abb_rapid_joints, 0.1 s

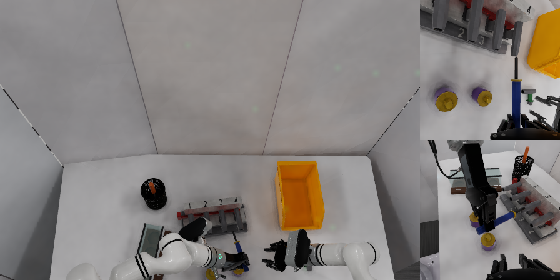R joints 14 111 -79 -92 -121 -92 113, 318 -131 122, 18 59 -79, 96 -28 1, 30. L joints -49 -98 131 90 110 57 103, 294 -51 136, 4 -57 -82, 27 -78 56, 14. Camera 56 58 1359, 48 -2 -88, -3 -100 0
T_ROB_R: MoveAbsJ [14.0,111.4,-78.9,-91.7,-121.1,-92.3,112.6], vmax, fine, tool0;
T_ROB_R: g_MoveTo 30.0;
T_ROB_L: MoveAbsJ [-48.7,-97.7,130.6,90.5,109.6,56.7,103.0], vmax, fine, tool0;
T_ROB_L: g_MoveTo 13.6;

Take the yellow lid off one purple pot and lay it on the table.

T_ROB_R: MoveAbsJ [17.6,112.5,-85.2,-91.6,-124.7,-91.6,115.2], vmax, fine, tool0;
T_ROB_R: g_MoveTo 30.2;
T_ROB_L: MoveAbsJ [-45.1,-94.0,126.8,95.1,107.4,56.6,99.1], vmax, fine, tool0;
T_ROB_L: g_MoveTo 0.0;
